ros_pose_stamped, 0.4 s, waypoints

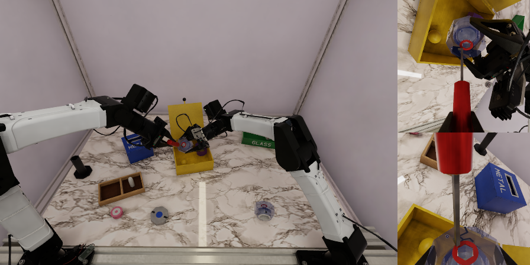R 394 52 101, -16 86 -49, 77 42 48, 61. L 317 92 189, 24 -63 -74, 54 -54 64, 18. Camera -163 4 643, 76 -1 -65, 0 -100 2
right_pose: {position: {x: 0.3944, y: 0.0516, z: 0.1005}, orientation: {x: -0.335, y: -0.796, z: -0.420, w: 0.278}}
right_gripper: {position: 0.0609}
left_pose: {position: {x: 0.3166, y: 0.0916, z: 0.1891}, orientation: {x: 0.879, y: 0.311, z: 0.008, w: 0.362}}
left_gripper: {position: 0.0179}

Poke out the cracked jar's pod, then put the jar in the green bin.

right_pose: {position: {x: 0.3948, y: 0.0517, z: 0.0989}, orientation: {x: -0.334, y: -0.796, z: -0.423, w: 0.275}}
right_gripper: {position: 0.0198}
left_pose: {position: {x: 0.3182, y: 0.0912, z: 0.1949}, orientation: {x: 0.878, y: 0.303, z: 0.014, w: 0.371}}
left_gripper: {position: 0.0000}
